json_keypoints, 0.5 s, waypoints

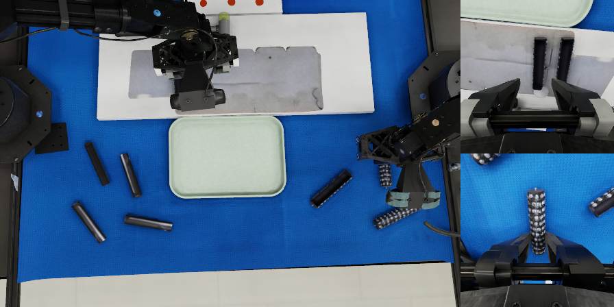R -111 -309 17, -1 1 -100, 4 100 1, 20. L 58 57 78, -1 -4 -100, -8 100 -4, 48. Camera -268 10 925, 19 -1 -98, -4 -100 0
{"right": {"points": [-109.5, -310.2, 137.4, -111.5, -328.9, 17.3, -110.0, -289.0, 17.7]}, "left": {"points": [59.9, 61.9, 197.7, 55.7, 91.2, 76.5, 60.9, 23.1, 79.2]}}

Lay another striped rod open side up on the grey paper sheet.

{"right": {"points": [-108.8, -313.5, 134.4, -108.4, -329.2, 14.7, -107.4, -301.5, 14.3]}, "left": {"points": [46.1, 71.2, 208.3, 37.7, 65.8, 83.8, 59.6, 3.1, 104.4]}}
